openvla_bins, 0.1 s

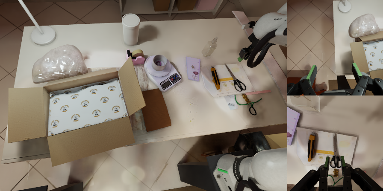R 534 -201 857, -9 39 92, 93 -28 22, 34. L -617 -5 381, -15 -11 98, 98 -12 14, 91. Camera 809, 8 -39 -92

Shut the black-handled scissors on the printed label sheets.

128 128 128 128 128 128 96 128 128 128 128 128 128 255
